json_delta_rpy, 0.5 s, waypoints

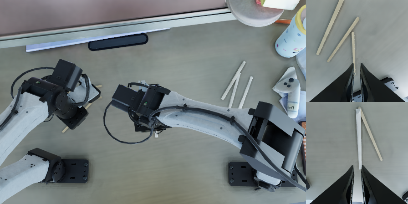R 144 19 49, 2 4 -100, 14 -99 -4, 19. L 166 251 43, 1 -1 -100, -66 -75 0, 16. Camera 1 -1 856, 25 2 -97, 2 -100 -2

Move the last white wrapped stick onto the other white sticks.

{"right": {"position": {"x": -5.6, "y": -8.3, "z": -23.0}, "rotation": {"roll": -1.9, "pitch": 0.8, "yaw": 2.2}}, "left": {"position": {"x": 6.9, "y": -4.4, "z": 26.8}, "rotation": {"roll": -0.9, "pitch": -1.8, "yaw": 0.0}}}
